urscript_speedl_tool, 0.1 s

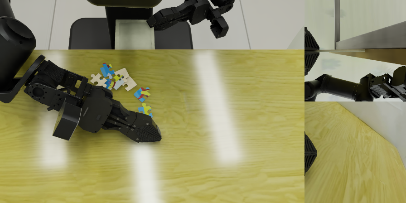R 33 582 179, 88 42 -24, -47 67 -57, 0. L 29 628 525, -90 0 -44, 0 -100 0, 4. Camera 612, 4 91 41, 100 -5 0

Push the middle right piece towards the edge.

speedl(in_tool([-0.019, 0.032, 0.016, -0.01, 0.02, -0.01]), a=5) # right
rq_move(255) # right
speedl(in_tool([-0.010, -0.005, 0.002, 0.00, 0.00, 0.00]), a=5) # left
rq_move(255) # left
